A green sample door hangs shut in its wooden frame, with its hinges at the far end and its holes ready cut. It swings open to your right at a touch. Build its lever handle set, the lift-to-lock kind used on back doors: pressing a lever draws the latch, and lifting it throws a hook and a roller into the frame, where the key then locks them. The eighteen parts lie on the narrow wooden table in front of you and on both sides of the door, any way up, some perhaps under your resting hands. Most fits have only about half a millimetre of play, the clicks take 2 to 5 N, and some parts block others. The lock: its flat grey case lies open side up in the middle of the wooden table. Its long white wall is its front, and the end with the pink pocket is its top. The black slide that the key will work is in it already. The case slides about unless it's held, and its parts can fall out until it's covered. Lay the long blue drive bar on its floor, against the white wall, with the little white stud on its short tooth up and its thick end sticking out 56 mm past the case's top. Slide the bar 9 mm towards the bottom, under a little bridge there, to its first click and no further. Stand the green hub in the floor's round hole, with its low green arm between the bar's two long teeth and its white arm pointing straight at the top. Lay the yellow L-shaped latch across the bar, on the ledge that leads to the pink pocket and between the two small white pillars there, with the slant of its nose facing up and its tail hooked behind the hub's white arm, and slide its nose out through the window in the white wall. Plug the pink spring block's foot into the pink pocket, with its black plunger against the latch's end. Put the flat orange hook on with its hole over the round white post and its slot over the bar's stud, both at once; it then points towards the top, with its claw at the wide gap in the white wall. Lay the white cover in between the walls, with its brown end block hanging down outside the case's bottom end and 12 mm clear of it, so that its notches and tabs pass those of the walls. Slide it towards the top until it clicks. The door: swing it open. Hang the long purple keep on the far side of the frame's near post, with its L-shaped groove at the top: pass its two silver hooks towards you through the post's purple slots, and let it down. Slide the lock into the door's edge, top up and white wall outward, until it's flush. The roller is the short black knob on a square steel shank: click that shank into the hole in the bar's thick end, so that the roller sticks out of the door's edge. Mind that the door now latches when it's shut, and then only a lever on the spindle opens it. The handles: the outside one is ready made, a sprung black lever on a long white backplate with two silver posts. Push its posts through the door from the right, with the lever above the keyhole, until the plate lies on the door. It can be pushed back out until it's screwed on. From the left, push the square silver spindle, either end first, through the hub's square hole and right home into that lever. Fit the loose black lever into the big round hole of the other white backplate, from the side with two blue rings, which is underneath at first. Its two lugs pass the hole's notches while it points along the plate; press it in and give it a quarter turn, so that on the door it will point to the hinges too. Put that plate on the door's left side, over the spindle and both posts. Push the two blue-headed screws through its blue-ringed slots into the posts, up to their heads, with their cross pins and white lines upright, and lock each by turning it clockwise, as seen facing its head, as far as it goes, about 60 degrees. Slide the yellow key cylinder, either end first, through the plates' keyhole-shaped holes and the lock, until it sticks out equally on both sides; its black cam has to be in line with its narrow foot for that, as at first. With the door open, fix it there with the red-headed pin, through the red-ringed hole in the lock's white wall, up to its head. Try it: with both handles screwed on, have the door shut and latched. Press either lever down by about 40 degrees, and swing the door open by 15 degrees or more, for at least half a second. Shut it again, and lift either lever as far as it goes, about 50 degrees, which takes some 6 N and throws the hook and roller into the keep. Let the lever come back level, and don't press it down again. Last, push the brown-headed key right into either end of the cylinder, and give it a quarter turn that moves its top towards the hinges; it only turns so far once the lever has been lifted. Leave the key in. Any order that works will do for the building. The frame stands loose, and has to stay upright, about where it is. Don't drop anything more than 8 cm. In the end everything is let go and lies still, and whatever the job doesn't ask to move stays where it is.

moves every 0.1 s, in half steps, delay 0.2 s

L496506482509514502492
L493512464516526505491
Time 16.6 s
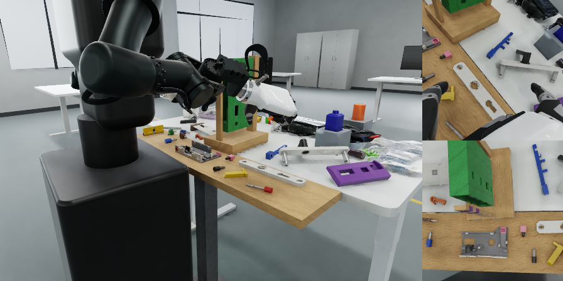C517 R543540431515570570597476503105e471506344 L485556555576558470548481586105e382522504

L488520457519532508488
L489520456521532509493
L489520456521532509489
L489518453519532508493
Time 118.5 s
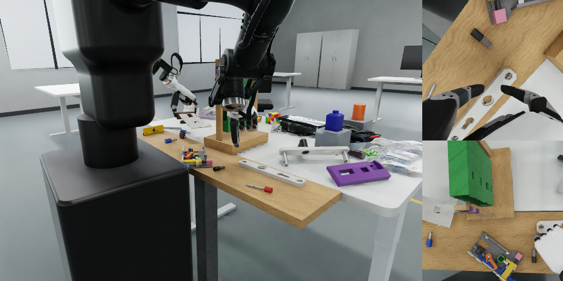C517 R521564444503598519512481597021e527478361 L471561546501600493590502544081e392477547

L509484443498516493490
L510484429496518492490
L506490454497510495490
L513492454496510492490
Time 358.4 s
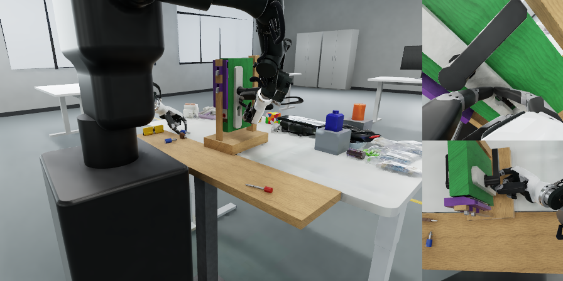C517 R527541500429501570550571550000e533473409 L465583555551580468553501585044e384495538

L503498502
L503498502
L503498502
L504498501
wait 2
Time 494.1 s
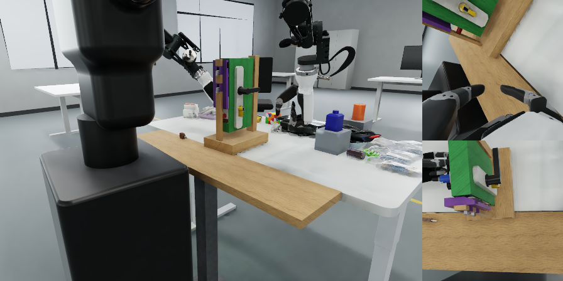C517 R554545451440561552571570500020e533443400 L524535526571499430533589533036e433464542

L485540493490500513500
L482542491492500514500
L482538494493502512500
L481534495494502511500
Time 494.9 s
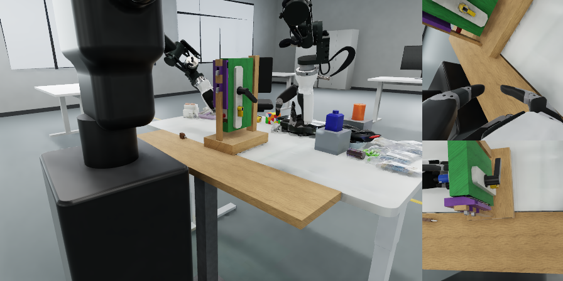C517 R554545451440561552571570500021e533443400 L522543525571499430524594523036e436471540

L498484509509500495500e502474501
L502478507508500493500e503472500
L503474505508502493500
L502476504508502493500
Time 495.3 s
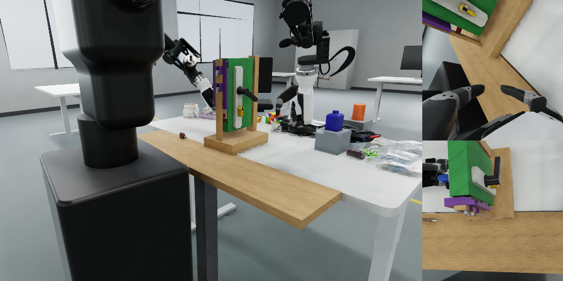C517 R554545451440561552571570500021e533443400 L521541527571500430527592528036e435468541

L502476504507500491500
L500476503507500491500
L494478498507500495500
L492478494505500497500
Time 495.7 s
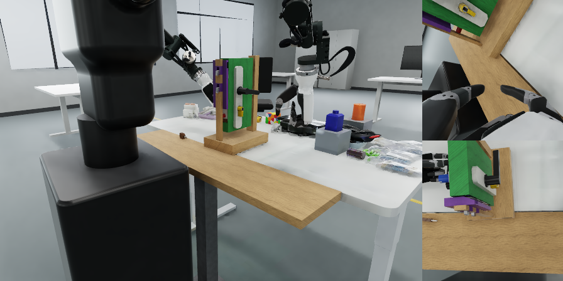C517 R554545451440561552571570500021e533443400 L522536527571500430533589533036e434463542

L490480490
L489482489
L492490494
L497496498
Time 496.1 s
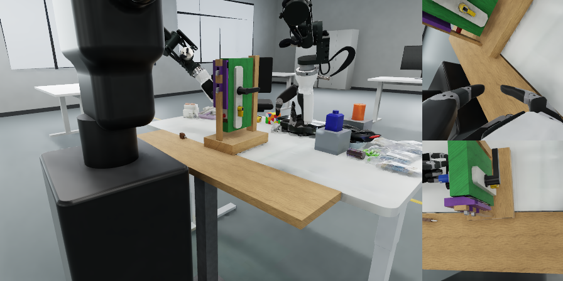C517 R554545451440561552571570500021e533443400 L521532526571500430535587535036e432459543

hold
hold
L504504498
L510508497
L512514501
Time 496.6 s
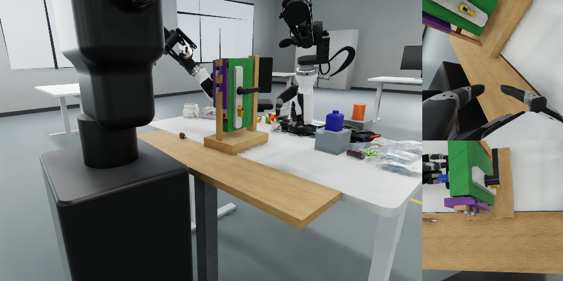C517 R554545451440561552571570500021e533443400 L521531525571500430535587535036e431458543

L511518506
L506524505496500505500
L503528502492500507500
L497532500490500510500
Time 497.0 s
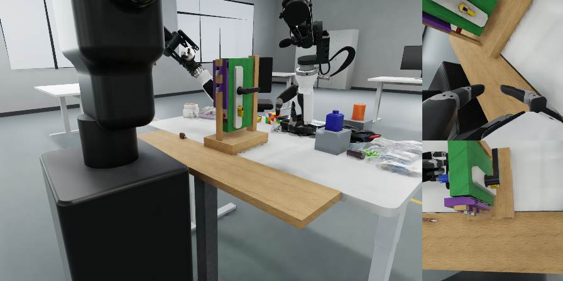C517 R554545451440561552571570500021e533443400 L523533526571500430535587535036e433461542

L494536498491500511500
L488540496493500512500
L485542493490500513500
L483542492490500513500
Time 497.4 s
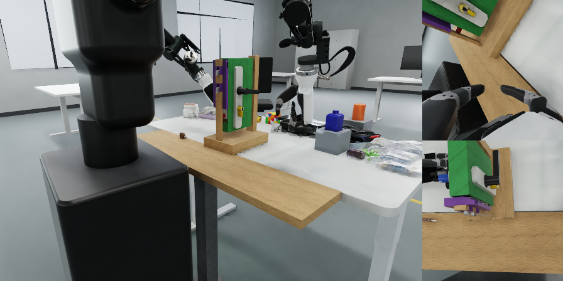C517 R554545451440561552571570500021e533443400 L524537526571499430531590530036e436465541

L482542491492500514500
L482534491493502512500
L483530492494502511500
L485524490497498508500
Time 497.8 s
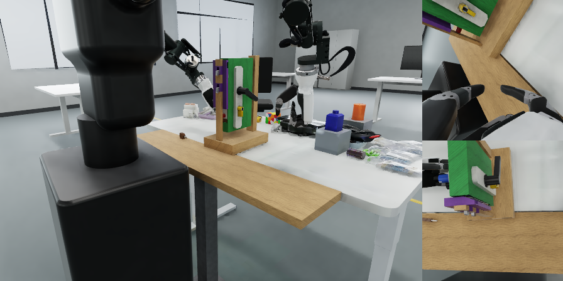C517 R554545451440561552571570500021e533443400 L522542525571499430525594524036e437469540

L486522489497496508500
L490516484498496506500
L492512484499494504500
L493510479500492503500
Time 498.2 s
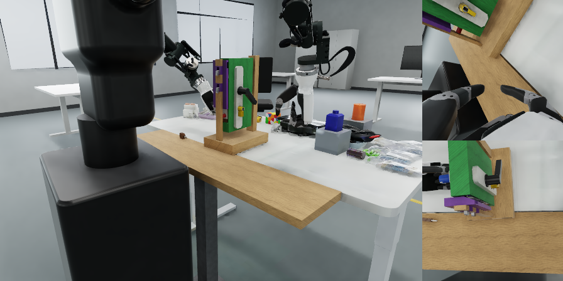C517 R554545451440561552571570500021e533443400 L521545523572500431521595522036e437470540

L493510477500490503500e504480498
L494508475499490504500e507482498
L496508476499492504500
L497508478499494502500
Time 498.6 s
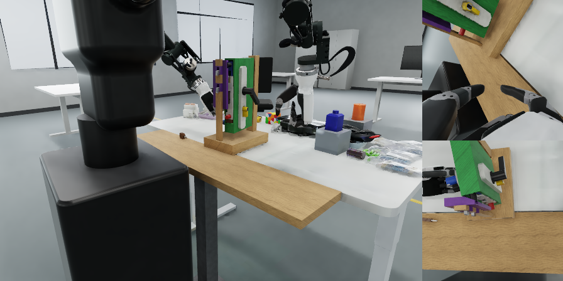C517 R554545451440561552571570500021e533443400 L522545520578500437520595524036e437468540

L498508480500494503500
L498508480499494504500
L498508480499494502500
L498506483499494502500
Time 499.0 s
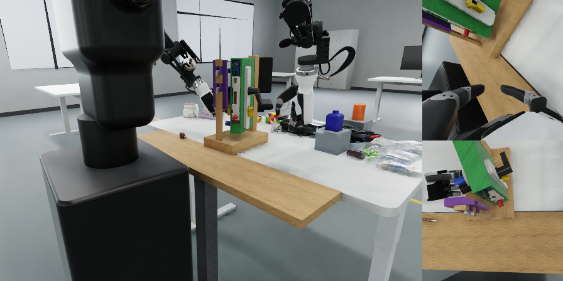C517 R554545451440561552571570500021e533443400 L523545517581500442518595525037e437466540

L496506486
L495506491
L493508492
L493508492
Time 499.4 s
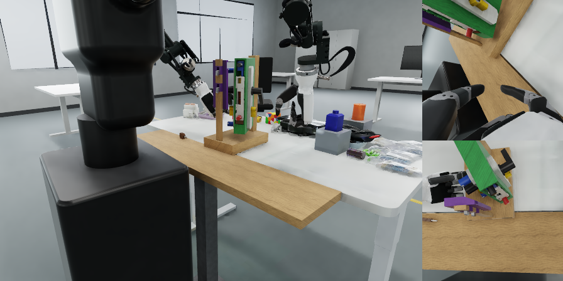C517 R554545451440561552571570500021e533443400 L523545516584500445517595526037e437466539

L493508492
L493508492
L495506493
L495506493
L495506493
L495506493
L495506493
L495506493
L495506493
L490506503499508502500
L484506510499514502500
L484508520500516503500
L485510526500514503500
L487510526500514503500
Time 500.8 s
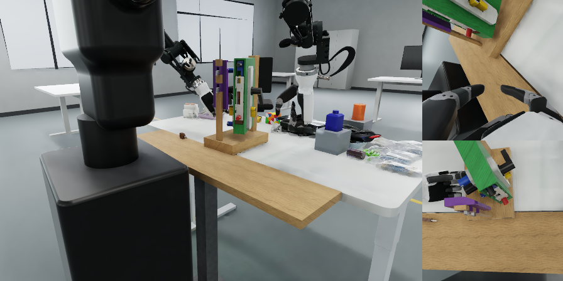C517 R554545451440561552571570500021e533443400 L522545517580499440519595524037e437466540

L489510524500512503500
L491510521500512503500
L492510519500510503500
L492508517502506501500
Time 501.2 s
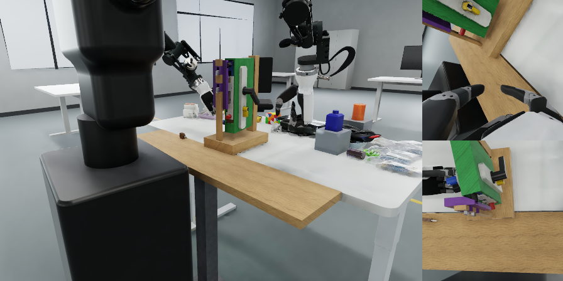C517 R554545451440561552571570500021e533443400 L521545521573499432521595522037e437469539

L490508513
L493500512503502500500
L496494512507500498500
L500488513508500496500
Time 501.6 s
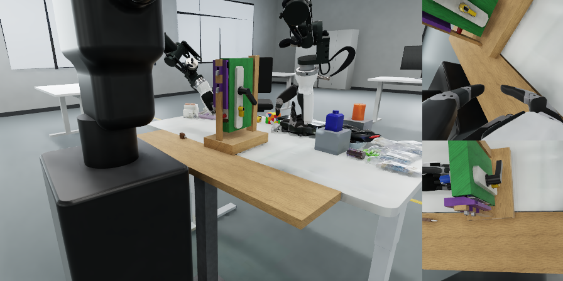C517 R554545451440561552571570500021e533443400 L521545524571499430522595521037e438470539

L506480512508500493500
L509474512507500491500
L507474511507500491500
L505474507509500492500e502472501
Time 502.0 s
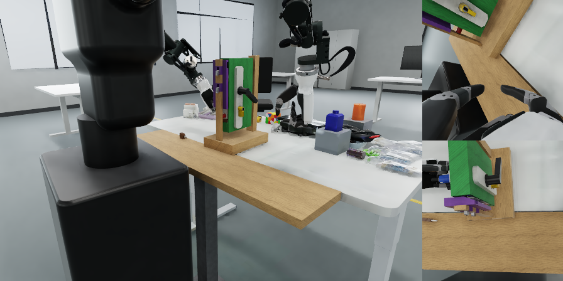C517 R554545451440561552571570500021e533443400 L521542526571501429525593526037e437468540

L505472507509500492500e500470500
L503472505507500491500
L502472504507500491500
L498474499505500494500
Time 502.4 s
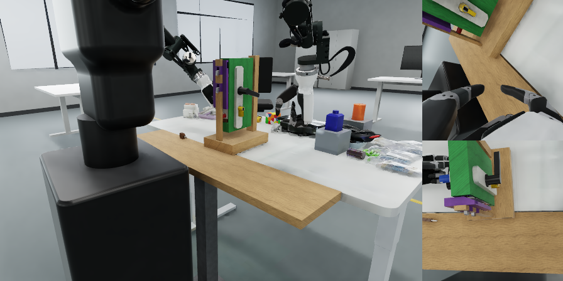C517 R554545451440561552571570500021e533443400 L522537527571500429531590531037e436463540

L497474498504500495500
L494478495
L491480493
L494486495
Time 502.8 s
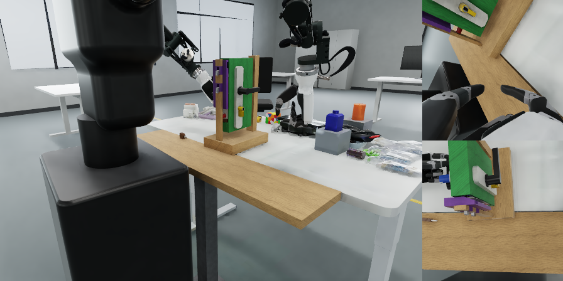C517 R554545451440561552571570500021e533443400 L521533526571500429535587534037e435459541

L500494500
hold
hold
hold
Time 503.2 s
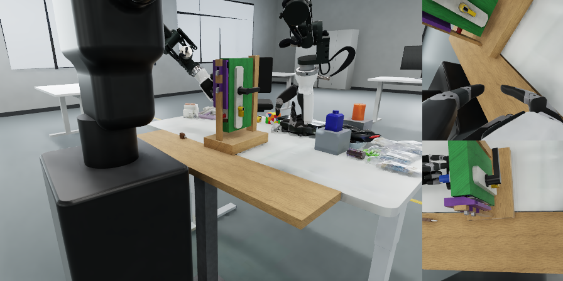C517 R554545451440561552571570500021e533443400 L520531525571500429535587534037e433457541

hold
L508498496
L513498490501498498500
L508492486
L498486486
L493484489
L493484492
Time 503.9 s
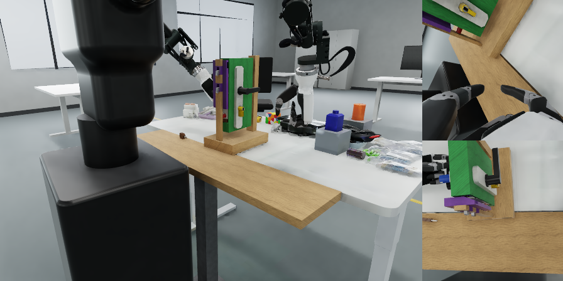C517 R554545451440561552571570500021e533443400 L522530524571500430535587535037e434456541

L495486496
L498486499
L500486500
L500488500
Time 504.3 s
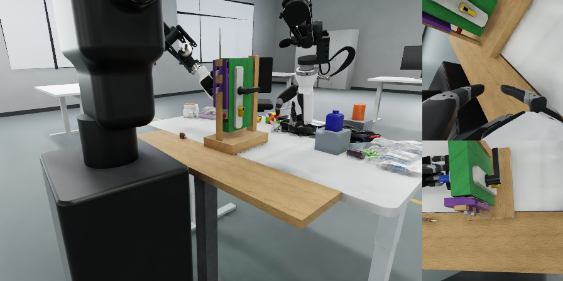C517 R554545451440561552571570500021e533443400 L521528522571500430535587535037e433453541

L498492503
L495496503
L495496506
L495496506
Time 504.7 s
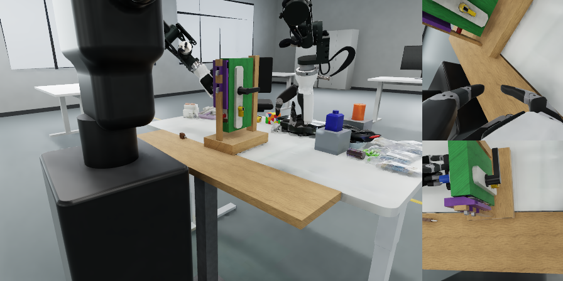C517 R554545451440561552571570500021e533443400 L520526523571500430535587535037e432452541

L495498506
L496498505
L499498504
L499498504
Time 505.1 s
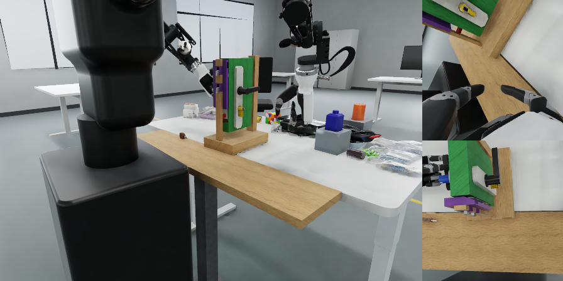C517 R554545451440561552571570500021e533443400 L520526523571499430535587535037e431452542

L499498504
L499498504
L499498504
L499498504
L499498504
L496498505
L495498506
L495496509
L497496508
L498498506
L499500504
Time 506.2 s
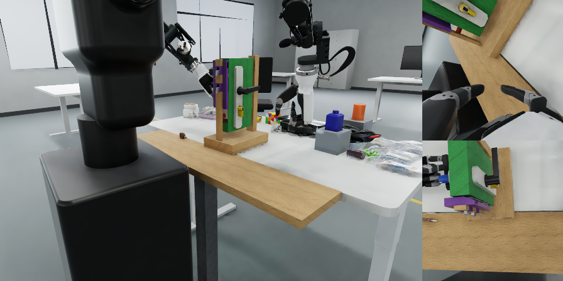C517 R554545451440561552571570500021e533443400 L519526523571499430535587535037e431452542

L499500504
L499500504
L499500504
L499500504
L499500504
L500492503
L502484501
L501478498
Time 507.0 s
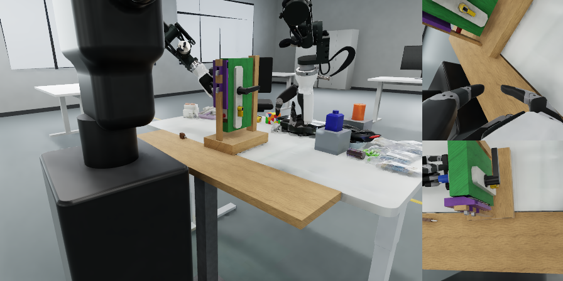C517 R554545451440561552571570500021e533443400 L519526523571500430535587535037e431451542

L502476497
L501482498
L501490498
L501494498
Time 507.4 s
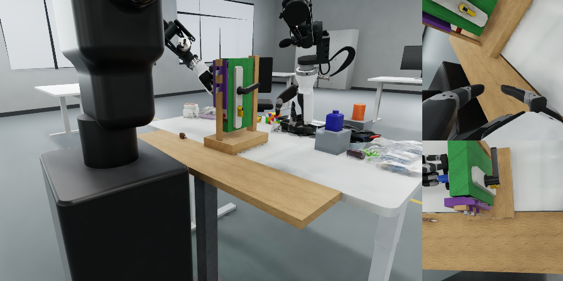C517 R554545451440561552571570500021e533443400 L519523523571500430535587535037e430449542

L502494501
L502494501
L502494501
L502496501
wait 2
L501492498
L500488497
L500490497
L498490496
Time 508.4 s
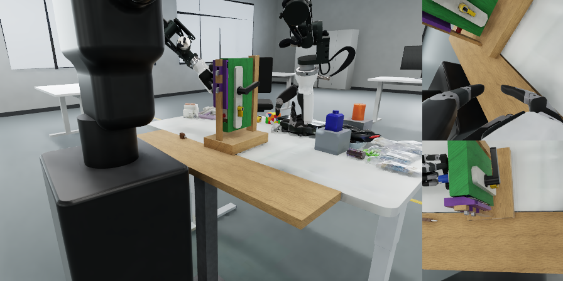C517 R554545451440561552571570500022e533443400 L519521523571500430535587535037e430448542

L497488495498500499500
L497490495
L497490495
L496490492
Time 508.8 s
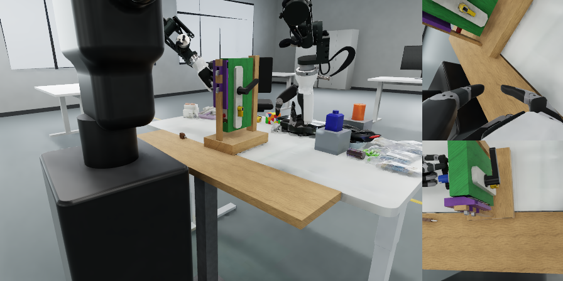C517 R554545451440561552571570500022e533443400 L519519522571499430535587535037e429447542

L496492492
L496492492
L495490491
L495492491
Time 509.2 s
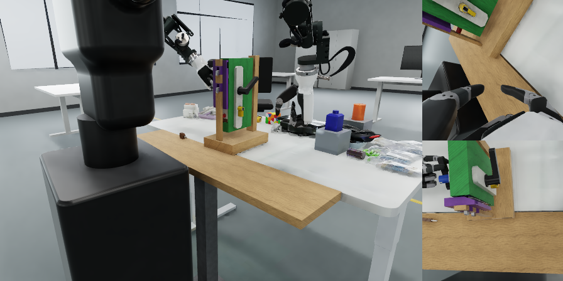C517 R554545451440561552571570500022e533443400 L518517521571499430535587535037e427445542

L493494492
L493496492500502500500
L493496492
L495498491
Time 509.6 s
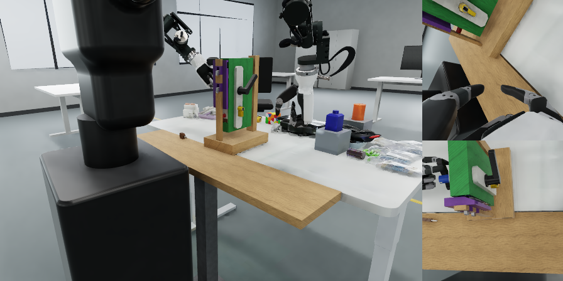C517 R554545451440561552571570500022e533443400 L517516520571499430536587535037e426444542

L495496491
L493496489
L500500500500500500500
L500500500
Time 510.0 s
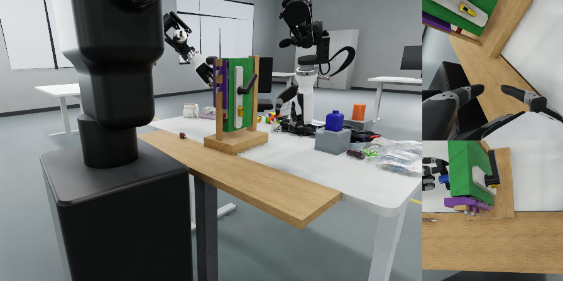C517 R554545451440561552571570500022e533443400 L517515520572499430535587535039e426443542

hold
hold
hold
L504510498499502502500
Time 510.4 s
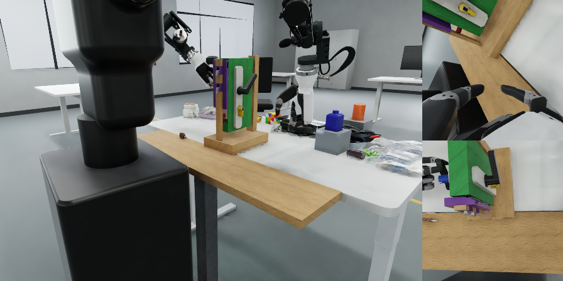C517 R554545451440561552571570500022e533443400 L517515520572499430535586536039e426443542

L508520499499504502500
L510530503
L507538508
L504540508
L502540507
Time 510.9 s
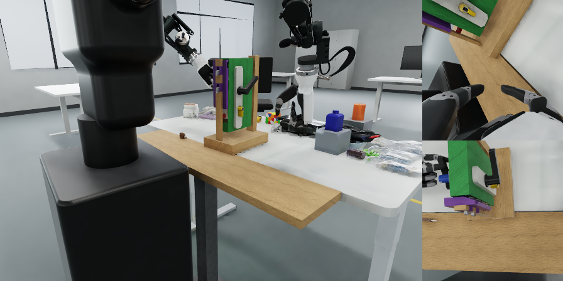C517 R554545451440561552571570500022e533443400 L519517521571498430536586535039e428446542

L500542503
L497540500
L497530498
L497526498
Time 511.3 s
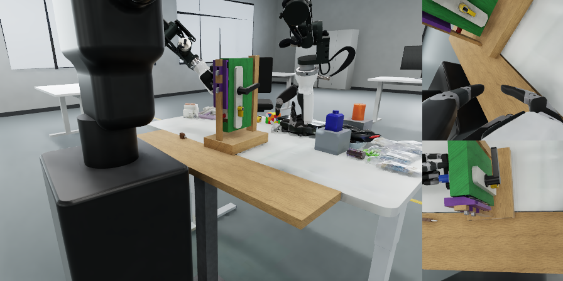C517 R554545451440561552571570500022e533443400 L520523523571499429536587535039e431450542

L497526500
L497526500
L497520500
L500518500
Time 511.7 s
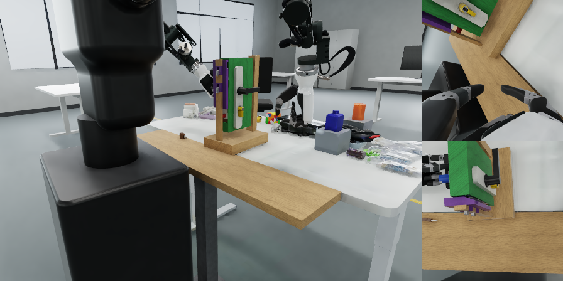C517 R554545451440561552571570500022e533443400 L520527523571499429536587535039e432453542

L502518504
L502520504
L500520503
L498516499
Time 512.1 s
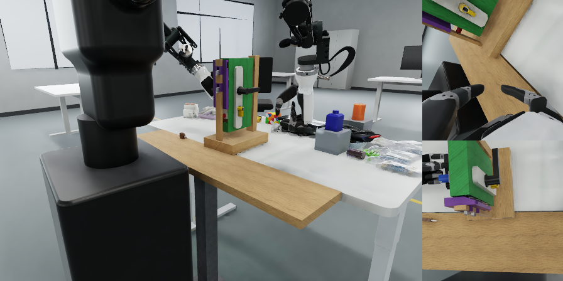C517 R554545451440561552571570500022e533443400 L521529524571499429536586535039e433455541

L497512498
L497508495
L497508495
L497508495
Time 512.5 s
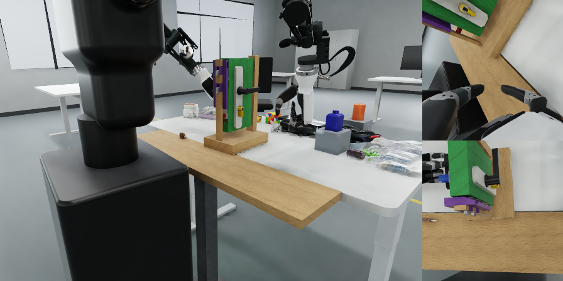C517 R554545451440561552571570500022e533443400 L522530525571499429536586535039e434456541

L495508496
L497508498
L497506498
hold
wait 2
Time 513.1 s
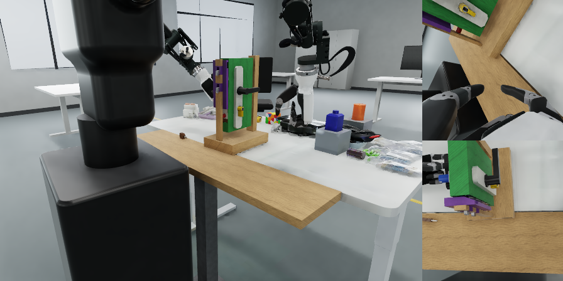C517 R554545451440561552571570500022e533443400 L521531524571499429536587534039e434457541

hold
L485500516
L469500529
L452510538506502499500
L443520537511506499500
L463516524508504499500
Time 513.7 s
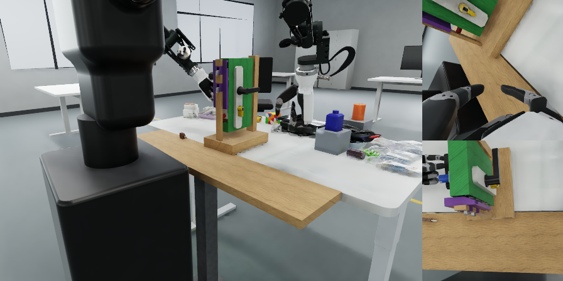C517 R554545451440561552571570500022e533443400 L517531528570500429536586535039e431456542

L470522509515508497500
L464534500528514494500
L455544503532514495500
L456542501529516495500
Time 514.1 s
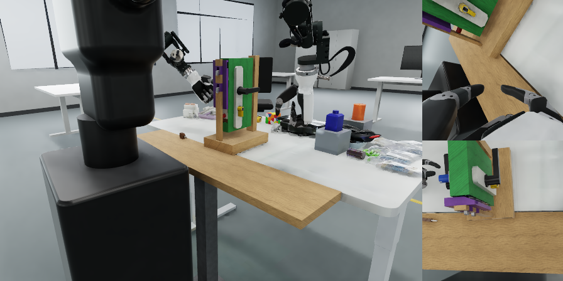C517 R554545451440561552571570500022e533443400 L509536532566507425540581543039e428456544

L456542501529516495500
L456544501531514494500
L454544500531514494500
L454544500529516495500
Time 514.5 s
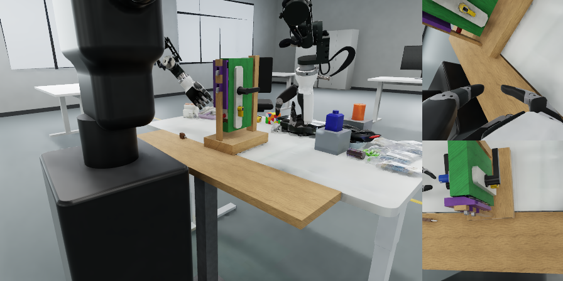C517 R554545451440561552571570500022e533443400 L500545532557522421549567555039e426457545

L456544501529516495495
L456544501531514494495
L456544498529516495500
L454546497529516495500
